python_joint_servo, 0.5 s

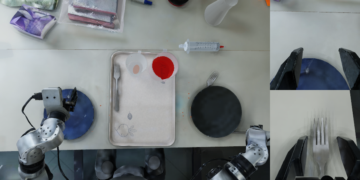R joints -14 -50 -45 39 78 38 -62, 127 -534 12, -11 -57 -81, -99 16 2, 39. L joints -30 46 5 -20 -94 70 52, 346 188 108, 76 -6 -65, -7 -100 1, 49. Camera 301 -15 722, 5 -5 -100, -6 -100 5
right.servo_j([-0.251, -0.876, -0.782, 0.685, 1.364, 0.663, -1.078])
right.gripper.move(0.039)
left.servo_j([-0.522, 0.795, 0.091, -0.342, -1.641, 1.226, 0.909])
left.gripper.move(0.049)

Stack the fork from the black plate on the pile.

right.servo_j([-0.194, -0.729, -0.819, 0.391, 1.432, 0.665, -1.271])
right.gripper.move(0.038)
left.gripper.move(0.050)
